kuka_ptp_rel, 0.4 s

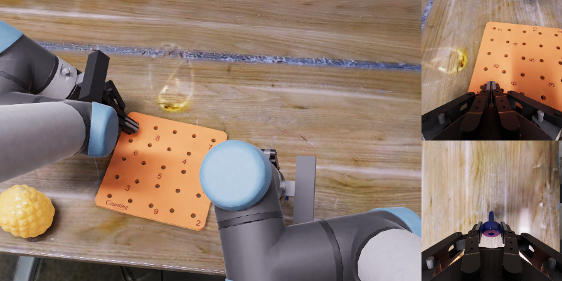R joints -165 -80 135 -158 -109 106, 419 -83 69, 28 -26 -92, -95 1 -30, 31. L joints -185 -60 115 -149 -125 81, 554 196 35, 2 -57 -82, -100 -4 0, 1. Camera 152 1 752, 47 4 -88, 8 -100 0

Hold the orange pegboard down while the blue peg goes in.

R: PTP_REL {A1 -1.76, A2 5.37, A3 -4.73, A4 -7.98, A5 19.32, A6 21.09}
R: GRIP(0.0)
L: GRIP(0.0)
